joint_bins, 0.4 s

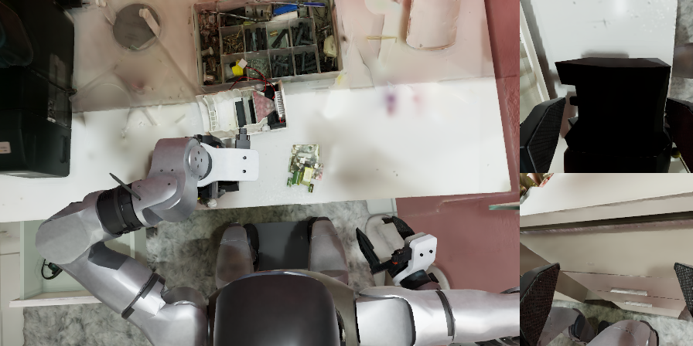R joints -4 -94 110 -24 41 -80 -30, 109 -195 -12, 82 34 -46, 19 -92 -33, 81. L joints -108 67 -73 -32 -41 71 -68, 230 88 76, 3 -17 -98, -100 8 -4, 69. Camera 151 -6 703, 11 5 -99, -6 -100 -5

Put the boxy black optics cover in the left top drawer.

128 128 128 128 128 128 128 255 147 190 128 124 136 85 121 88
